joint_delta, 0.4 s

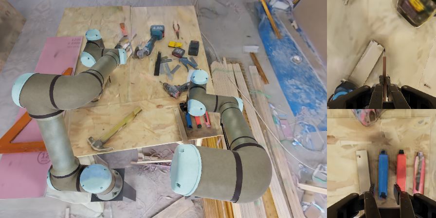R joints 80 -101 133 -122 -90 -195, 363 -196 99, -1 0 -100, 10 -100 0, 40. L joints 83 -59 86 -116 -90 156, 674 318 82, -1 0 -100, 30 -95 0, 6. Camera -139 -20 1036, 49 -2 -87, -4 -100 0

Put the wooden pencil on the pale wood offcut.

R500500500500500500501 L542535464501501547494
